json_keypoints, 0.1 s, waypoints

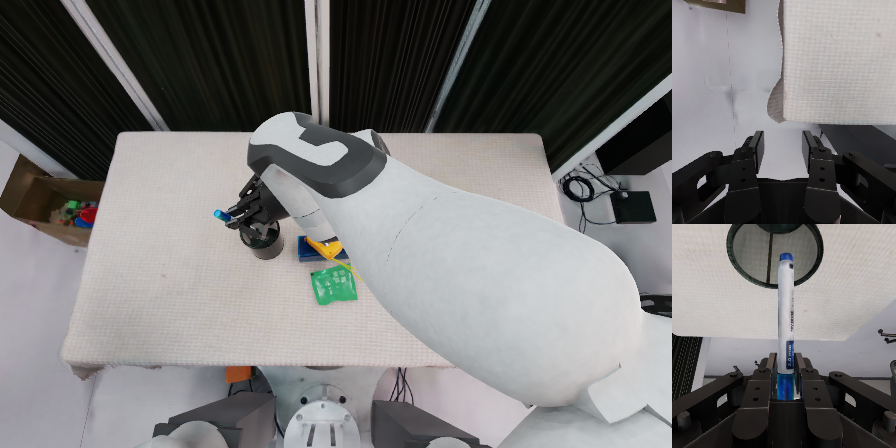R 445 197 193, -12 78 -61, -99 -15 0, 16. L 215 585 238, 0 0 -100, 7 -100 0, 35. Camera 198 1 840, 36 0 -93, 6 -100 2
{"right": {"points": [459.7, 103.3, 267.2, 462.7, 199.6, 193.5, 427.5, 194.1, 193.5]}, "left": {"points": [215.8, 585.1, 358.4, 217.2, 557.6, 238.5, 213.3, 612.1, 238.4]}}

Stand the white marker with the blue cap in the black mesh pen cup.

{"right": {"points": [469.1, 104.6, 233.4, 464.7, 199.6, 159.5, 444.7, 196.5, 159.5]}, "left": {"points": [216.6, 584.2, 358.5, 217.2, 557.2, 238.4, 214.0, 612.5, 238.7]}}
